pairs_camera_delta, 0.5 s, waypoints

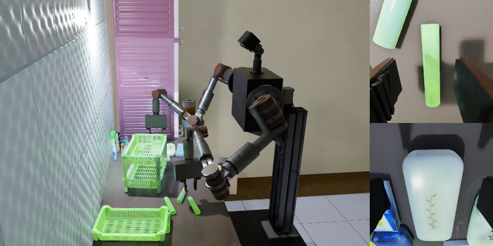R -191 88 2360, 0 98 20, 100 0 -2, 71. L 26 313 1694, 5 94 33, 97 -13 22, 40. Camera 958, 0 -94 -34

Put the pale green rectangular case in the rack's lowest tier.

R: position x=+0 y=+5 z=-1 rotation rx=-0.2 ry=-0.3 rz=+0.1 grip=+1 | L: position x=-1 y=+0 z=-2 rotation rx=-0.2 ry=-0.3 rz=+0.0
